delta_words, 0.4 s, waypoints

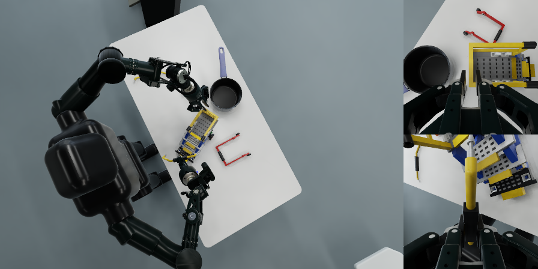R -94 1308 75, -31 78 55, 41 63 -66, 16. L 20 1245 307, 42 87 -27, -55 1 -83, 18. Camera 1512, 0 99 14, 100 0 0

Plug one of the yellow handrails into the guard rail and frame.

R right 21 down 29 near 13 tipnear 9 ccw 9 tipright 22 close 16 L tipaway 0 close 1
